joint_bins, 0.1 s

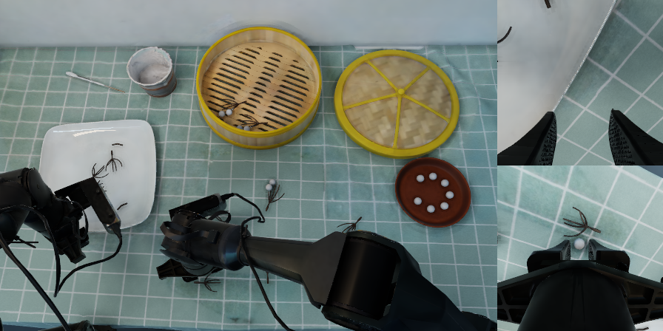R joints 70 127 -91 0 58 50, 143 109 20, -1 1 -100, -35 94 1, 23. L joints 13 81 -34 -4 48 71, 191 333 71, 0 1 -100, -83 -56 -1, 36. Camera -1 0 855, 38 3 -92, 1 -100 -3

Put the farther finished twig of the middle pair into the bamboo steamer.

127 123 130 127 130 125 58 128 128 128 128 128 128 93
